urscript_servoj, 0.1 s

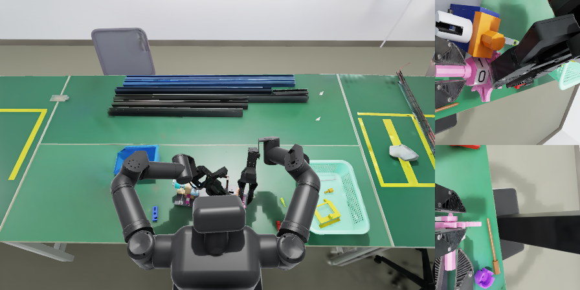R joints 86 -153 -44 -67 -42 -60 81, 299 -127 148, -70 11 -71, 16 99 0, 24. L joints 90 151 57 -98 77 13 -36, 302 -72 113, -38 -70 -60, -91 15 40, 22. Camera -161 -12 1384, 54 1 -84, 1 -100 -1
servoj([1.5011, -2.6780, -0.7722, -1.1661, -0.7397, -1.0417, 1.4098]) # right
rq_move(198) # right
servoj([1.5749, 2.6316, 0.9980, -1.7060, 1.3380, 0.2280, -0.6197]) # left
rq_move(202) # left

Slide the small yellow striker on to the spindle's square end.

servoj([1.4990, -2.6759, -0.7718, -1.1729, -0.7358, -1.0388, 1.4056]) # right
rq_move(193) # right
servoj([1.5731, 2.6306, 0.9971, -1.7039, 1.3389, 0.2313, -0.6187]) # left
rq_move(182) # left
